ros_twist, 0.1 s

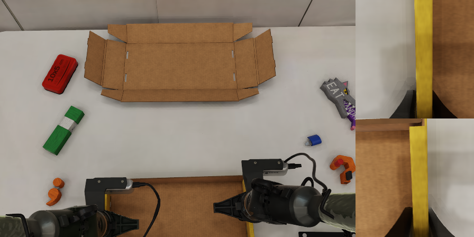R 131 -151 30, 12 -1 -99, 3 -100 1, 8. L 96 168 20, 14 4 -99, 3 -100 -3, 8. Camera -9 -11 857, 40 2 -92, 0 -100 -2

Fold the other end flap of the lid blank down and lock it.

right_twist: {linear: {x: -0.028, y: -0.006, z: 0.000}, angular: {x: 0.00, y: 0.00, z: 0.00}}
right_gripper: {position: 0.000}
left_twist: {linear: {x: -0.011, y: -0.003, z: 0.000}, angular: {x: 0.00, y: 0.00, z: 0.00}}
left_gripper: {position: 0.000}
